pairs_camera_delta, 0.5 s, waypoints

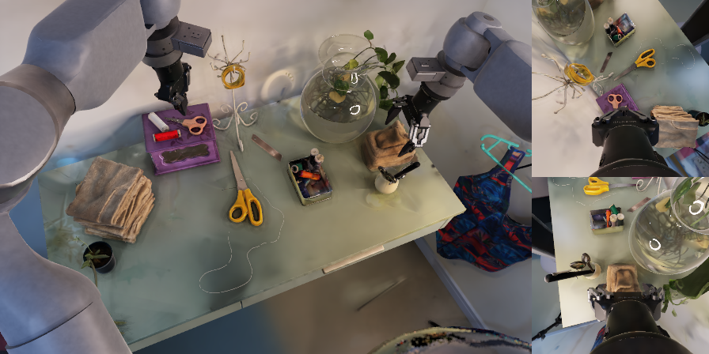R 304 -90 987, -26 53 81, -16 -85 50, 94. L -172 -135 866, 2 45 89, -28 86 -42, 0. Camera 846, 0 -53 -85

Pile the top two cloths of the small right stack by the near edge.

R: position x=-1 y=+1 z=+1 rotation rx=-0.2 ry=+0.3 rz=+0.0 grip=-23 | L: position x=+0 y=+0 z=+0
